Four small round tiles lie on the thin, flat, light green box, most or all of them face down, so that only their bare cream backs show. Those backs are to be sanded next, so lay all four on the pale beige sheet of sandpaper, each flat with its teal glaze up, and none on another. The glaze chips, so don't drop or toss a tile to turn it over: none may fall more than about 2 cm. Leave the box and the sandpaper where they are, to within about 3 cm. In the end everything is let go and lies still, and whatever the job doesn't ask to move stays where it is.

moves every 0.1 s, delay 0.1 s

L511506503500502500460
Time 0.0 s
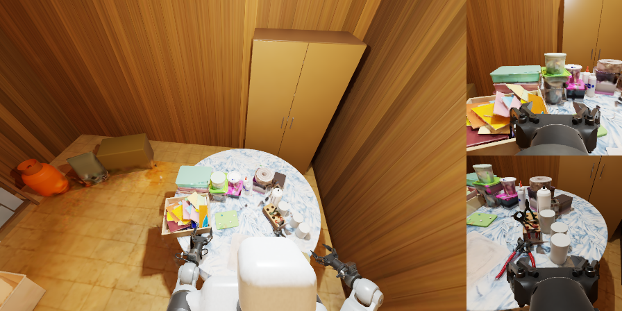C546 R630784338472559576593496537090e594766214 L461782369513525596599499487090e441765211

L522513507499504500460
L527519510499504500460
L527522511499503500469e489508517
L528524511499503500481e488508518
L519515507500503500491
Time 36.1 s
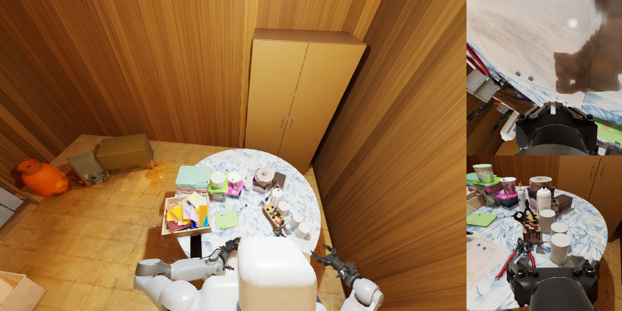C546 R630784338472559576593496537090e594766214 L521826364557550565419543539011e402751295

L510506493507512510500
L509506494508512509500
L504505497505507505500
L502506497505507506500
L504505497507509508500
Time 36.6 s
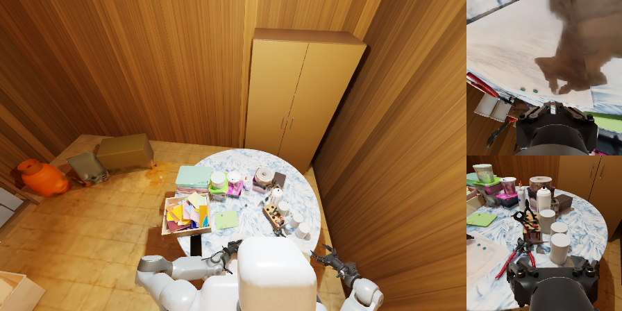C546 R630784338472559576593496537090e594766214 L525828362562550561422528556011e403750299

L503505498505507506500
L502505498505507506500
L503506498508510509500
L502505499505507506500
L501505499505507505500e500500501
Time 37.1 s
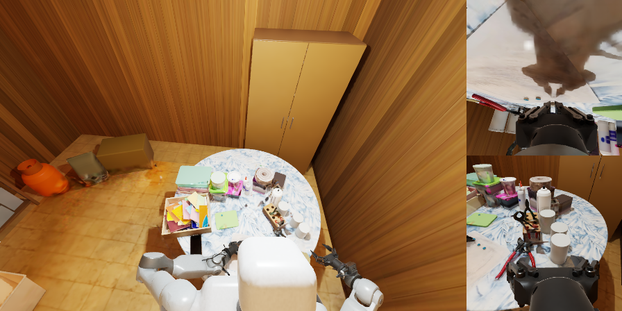C546 R630784338472559576593496537090e594766214 L527830360565550557430511571011e404748302

L501506499508510508500e501499502
L498506500505506506500
L498503501
hold
hold
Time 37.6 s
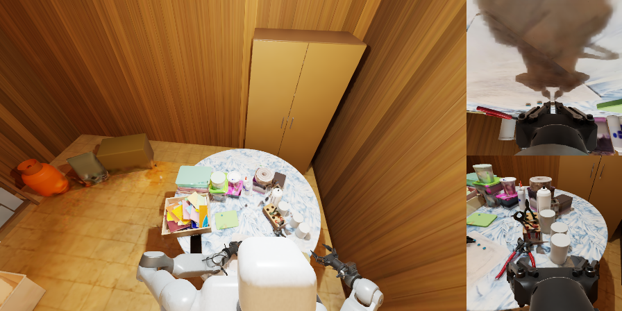C546 R630784338472559576593496537090e594766214 L528831360566551555436501577011e404748303

hold
L500501500500500500518
L500499500500500500518
L500496500500500500513
L500493500
L495481504495495495500
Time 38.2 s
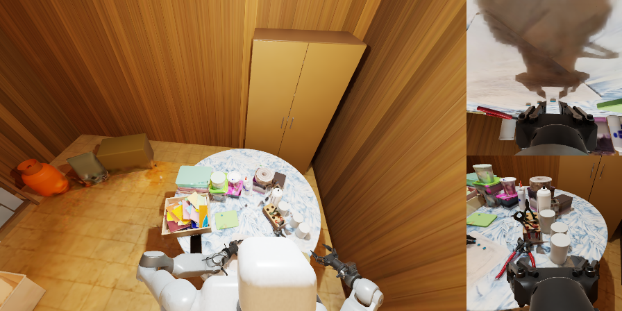C546 R630784338472559576593496537090e594766214 L528830360567551554436501577028e403747302

L491471509490491490500
L495477508479482479500
L500489503469475470500
L502498498465473467500
L499498501466472468500
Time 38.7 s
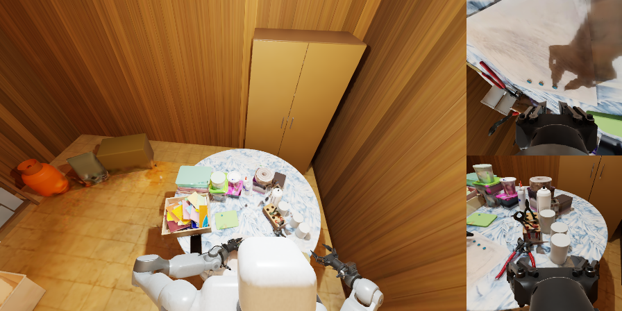C546 R630784338472559576593496537090e594766214 L526823362567551554426549545028e400747297

L499498501466472469500
L500498500466473468500e504519471
L501497501466473468500e506520470
L500499501465472468500
L500497501466472468500
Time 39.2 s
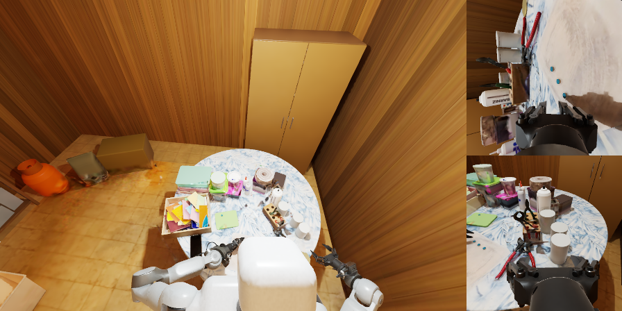C546 R630784338472559576593496537090e594766214 L526823362567550555465586463028e402755284

L500498501466472468500
L491498509478477479500
L483498517491482490500
L477498523497485495500
L476499524498486497500
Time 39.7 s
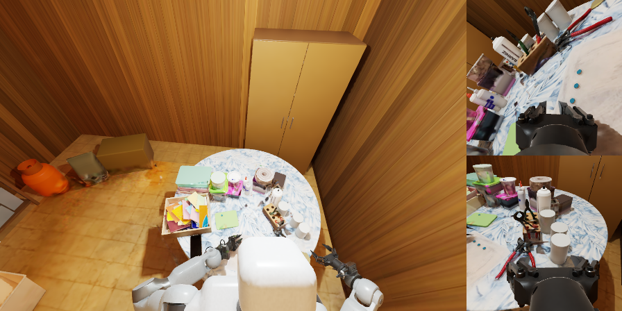C546 R630784338472559576593496537090e594766214 L521821368561548563522566428028e405762274

L477500522498488498500
L478499522499488498500
L475500525499487498500
L478500522499488498500e511509492
L477501522498487497500e514511491
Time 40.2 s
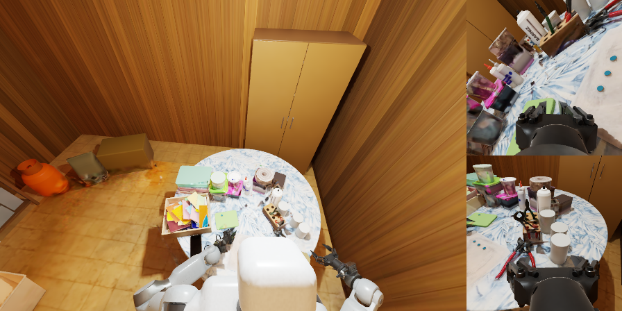C546 R630784338472559576593496537090e594766214 L509821381547547574540564434028e409765271

L475502523497485496500
L480501517498489497500
L483501516499489495500
L479503519498485493500
L478504520498484492500
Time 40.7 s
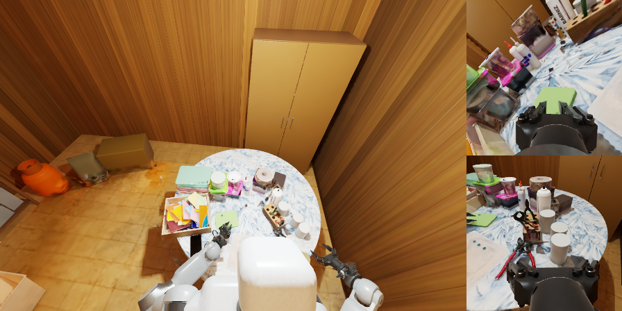C546 R630784338472559576593496537090e594766214 L500820392533546582560557444028e416770268

L479504518498484491500
L482505515498484490500
L484505514498485490500
L486506511498486489500
L485505510499486489500e530513489
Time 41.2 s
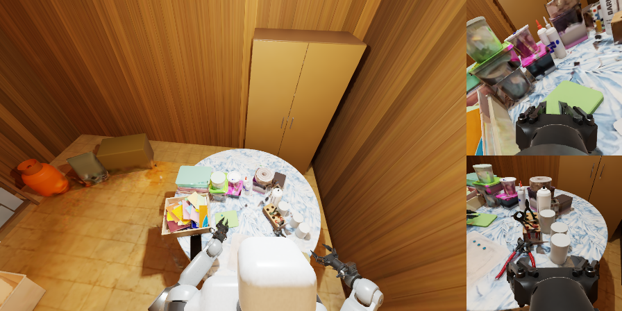C546 R630784338472559576593496537090e594766214 L492821401518544588582542462028e428777264

L488506508499486488500e530512489
L490506507499486488500
L493504503500492493500
L495504502500492492500
L492505503500490490500
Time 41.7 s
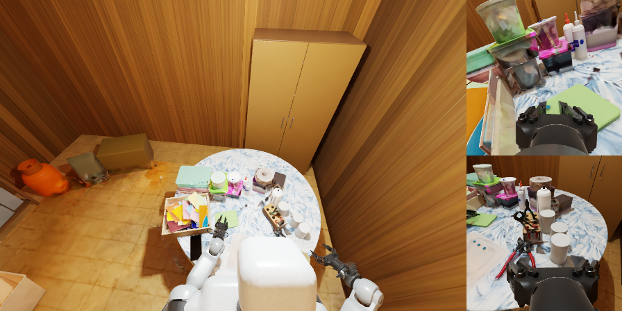C546 R630784338472559576593496537090e594766214 L488822405508542590594526479028e439781261

L497504502500493492500e506502500
L495505502500492492500e504501501
L495504504501490489500
L496505503502488487500
L494507501501488487500
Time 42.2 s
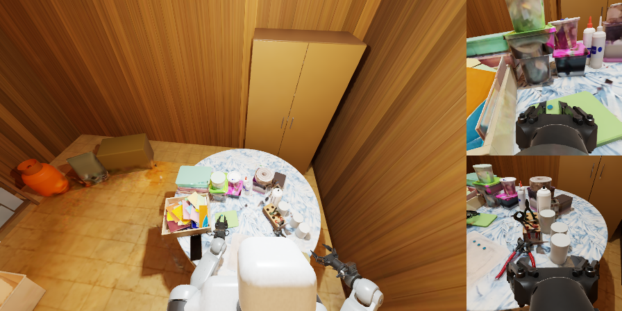C546 R630784338472559576593496537090e594766214 L486823407500540592600507497028e445783260

L497507499500493492500e503501501
L497503500500498498500e493499503
L498501500
hold
hold
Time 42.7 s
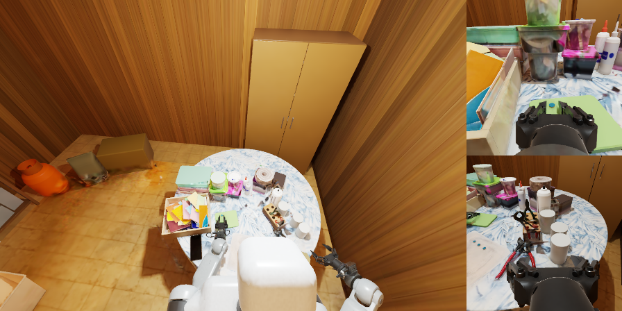C546 R630784338472559576593496537090e594766214 L485825407498540592600500502028e447783260

hold
L500503502
L499505504
L499505504
L500504503e487498510
L500504503e484497511
L500504503
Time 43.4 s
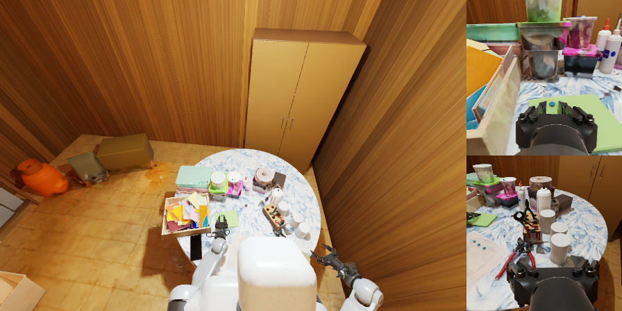C546 R630784338472559576593496537090e594766214 L485827408498540592600500503028e446783262

L501503501
L500502500
hold
hold
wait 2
L500500501500500500480
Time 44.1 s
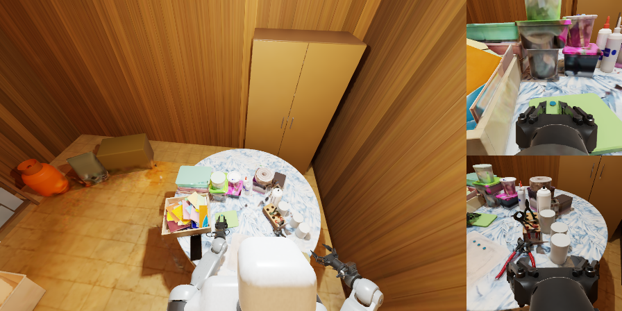C546 R630784338472559576593496537090e594766214 L485828408498540592600500502028e444782264

L500500502500500500480
L500499501500500500486
L501499501e491498506
L501495500e488497506
L500489501
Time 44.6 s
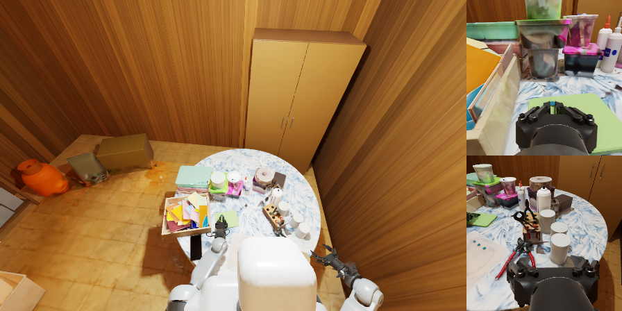C546 R630784338472559576593496537090e594766214 L485828409498540592600500503012e443782265

L502487498500500500504
L503487495
L501493496
L499498498e493498501
Le494498502
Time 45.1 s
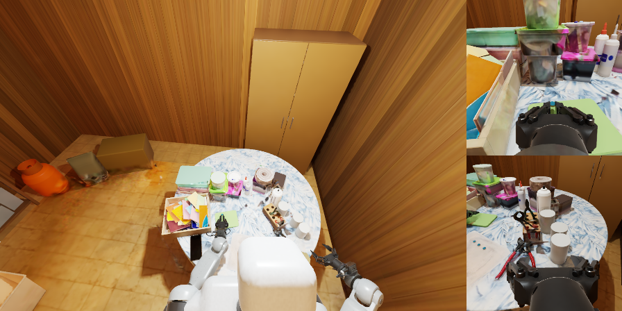C546 R630784338472559576593496537090e594766214 L486824408498541591600500503012e441782265

hold
L501498500
hold
hold
hold
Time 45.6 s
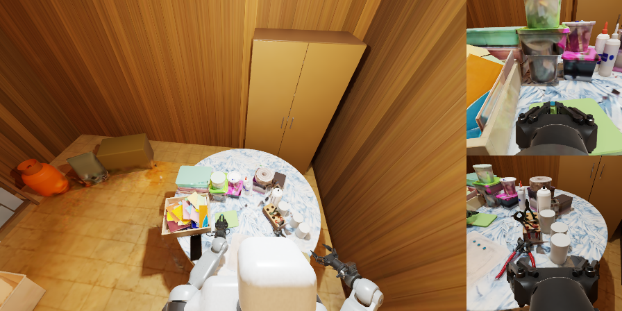C546 R630784338472559576593496537090e594766214 L486823408498540592600500503012e439781264

hold
L508500490500503500500
L515500480500506500500
L520501472500507500500
L521500470500506500500
L522500469500505500500
L522501469500505500500
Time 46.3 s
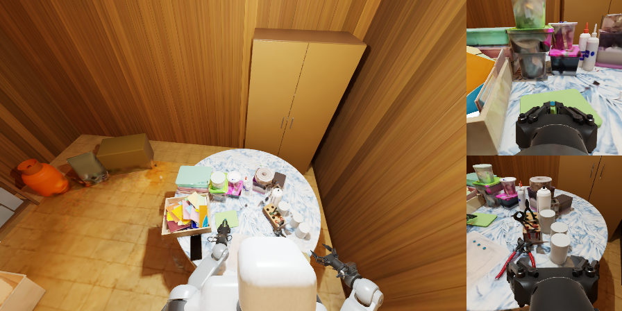C546 R630784338472559576593496537090e594766214 L494823395506540592600500493012e435780257

L522502469499506500500
L517502476499505500500
L517502476500506500500
L519503472500507500500
L520505471499508500500
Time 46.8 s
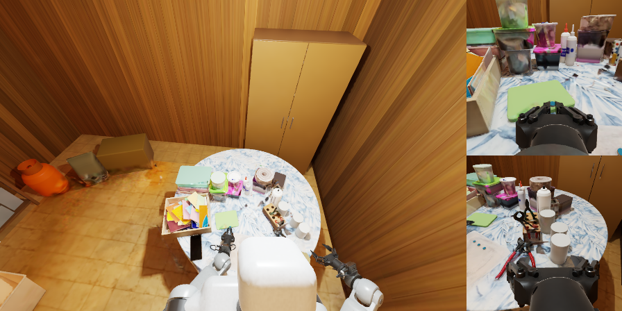C546 R630784338472559576593496537090e594766214 L503824381516540590598500483012e432778250

L519504474500508500500
L515504478500507500500
L514506479499507500500
L511505483500507500500
L510505485500508500500
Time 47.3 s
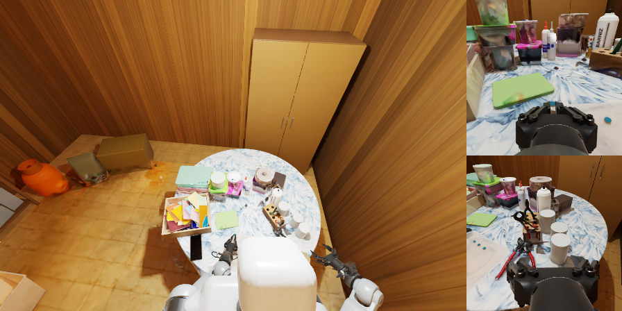C546 R630784338472559576593496537090e594766214 L511825371527540588596500471012e427775247

L508506487500508500500
L507505489500507500500
L503505493500504500500
L503505494500504500500
L503506493499506501500
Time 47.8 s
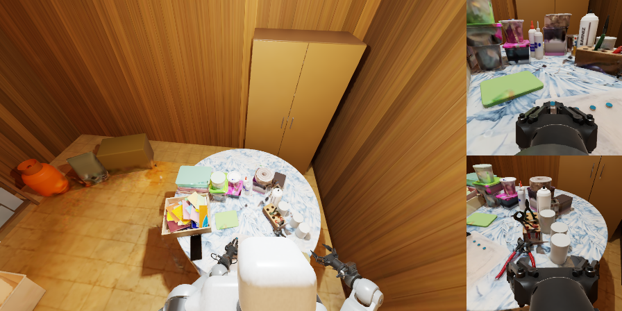C546 R630784338472559576593496537090e594766214 L515827365537539584591499460012e422773247

L501505495499504501500
L501504498500504500500
L504505496500506500500
L500505497500504501500
L500505498500505500500
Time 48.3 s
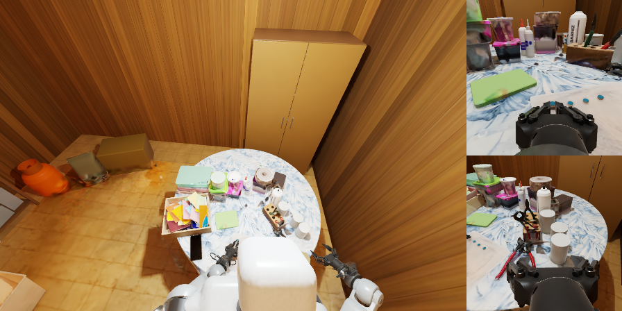C546 R630784338472559576593496537090e594766214 L516829363544540581588500452012e419771248

L502506497500507500500
L498506499500504501500
L499503499
hold
hold
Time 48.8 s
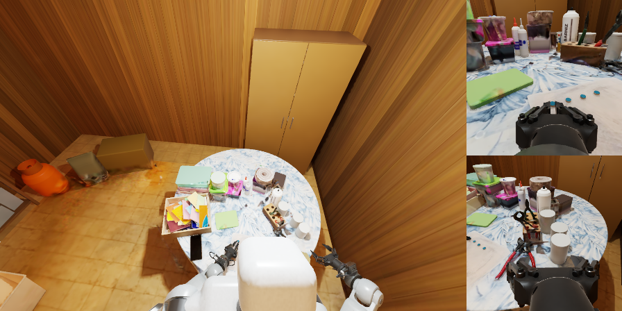C546 R630784338472559576593496537090e594766214 L517830362549540578585500447012e416770250

hold
L499500500500500500517
L499499500500500500517
L500496500500500500513
L500492500
L499482498
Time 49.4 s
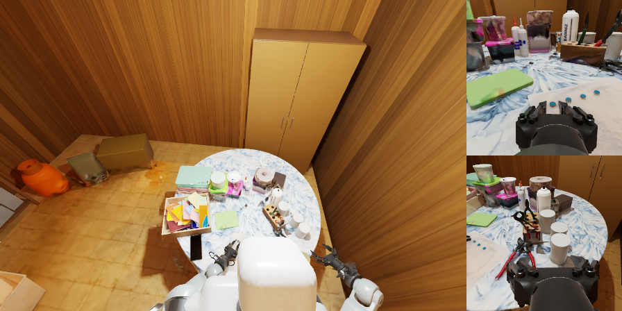C546 R630784338472559576593496537090e594766214 L516830362549540577584500446028e415769250

L496475496
L493464487
L489457479
L488459476
L489463477
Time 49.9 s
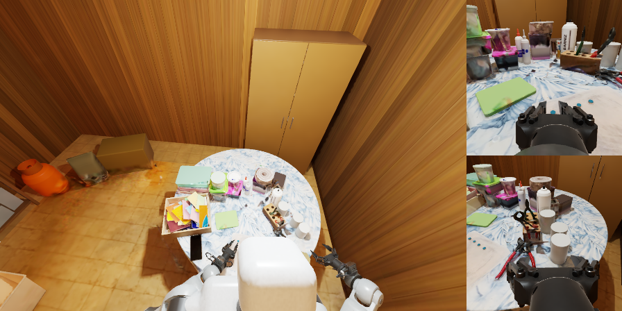C546 R630784338472559576593496537090e594766214 L511813355549540578585500447028e408763245

L494480486e491488487
L499492495e500498493
hold
hold
hold
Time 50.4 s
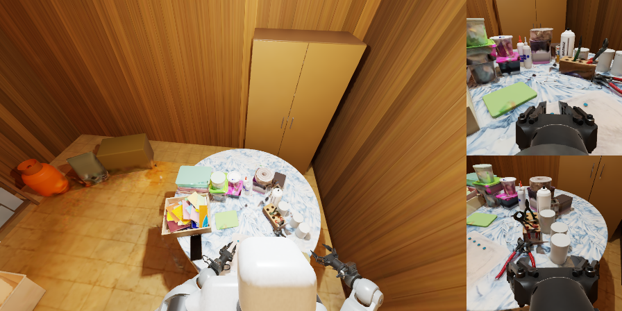C546 R630784338472559576593496537090e594766214 L509809352549540578585500447028e404759242

hold
hold
hold
hold
hold
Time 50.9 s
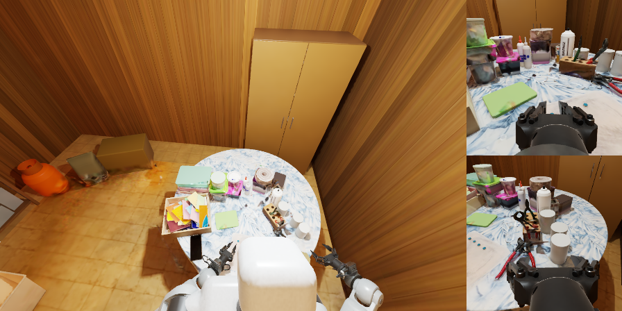C546 R630784338472559576593496537090e594766214 L509808352549540578585500447028e404759242

hold
hold
hold
hold
hold
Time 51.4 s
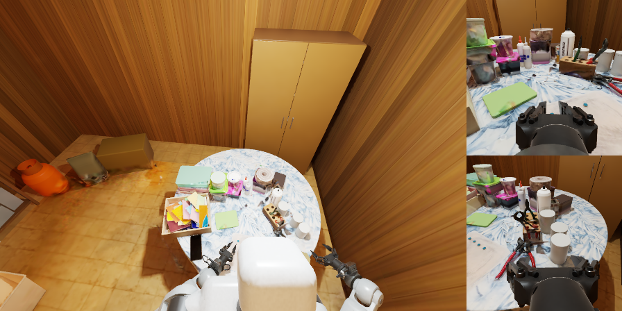C546 R630784338472559576593496537090e594766214 L510808352549540578585500447028e404759242

done
